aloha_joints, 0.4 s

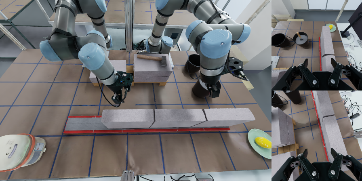R joints 103 -66 68 -95 -73 -65, 617 -20 312, -3 30 -95, 98 -18 -9, 89. L joints -85 -105 -73 -86 121 -84, 623 425 386, 2 51 -86, 100 0 2, 88. Camera 890 13 829, -50 5 -86, 3 100 4
[-1.485, -1.841, -1.276, -1.507, 2.108, -1.470, 0.99, 1.797, -1.148, 1.179, -1.657, -1.276, -1.141, 1.00]

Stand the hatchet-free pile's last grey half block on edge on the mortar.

[-1.485, -1.841, -1.276, -1.507, 2.108, -1.470, 1.00, 1.844, -1.536, 1.610, -1.688, -1.380, -0.648, 1.00]
